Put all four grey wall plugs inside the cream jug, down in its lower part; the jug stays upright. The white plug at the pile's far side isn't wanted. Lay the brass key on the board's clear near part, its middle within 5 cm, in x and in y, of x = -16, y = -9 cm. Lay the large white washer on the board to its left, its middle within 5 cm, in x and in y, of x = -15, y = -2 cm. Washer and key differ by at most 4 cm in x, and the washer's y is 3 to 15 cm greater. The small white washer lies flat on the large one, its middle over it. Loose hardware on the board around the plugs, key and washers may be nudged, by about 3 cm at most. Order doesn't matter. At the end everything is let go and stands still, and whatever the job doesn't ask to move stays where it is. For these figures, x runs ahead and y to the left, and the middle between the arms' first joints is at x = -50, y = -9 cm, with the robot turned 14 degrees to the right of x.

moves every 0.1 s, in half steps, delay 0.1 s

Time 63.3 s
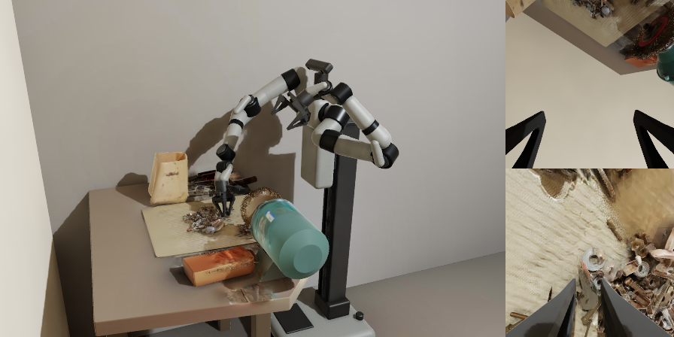C520 R472699653512592462436478427019e497604740 L523597640425561474559543432089e621628637

R504500499500500500487
R501500503502500501488
R500500500500500500488
R500498500500500500488
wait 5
R498486506
R498472512
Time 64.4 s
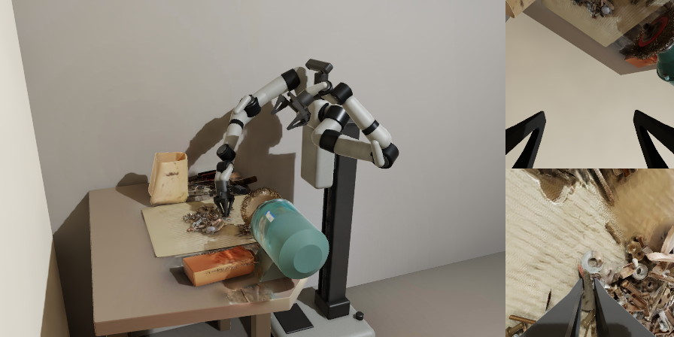C520 R473698652512591461436477426012e496604740 L523597640425561474559543432089e621628637

R489458519
R480456527
R484474520
R491494512
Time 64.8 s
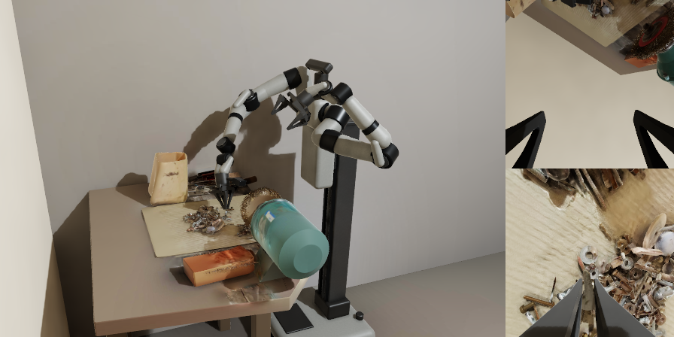C520 R473691653512591460437476426012e496599743 L523597640425561474559543432089e621628637

R500504506
R502504507
R502504507
R502504507
R498502506
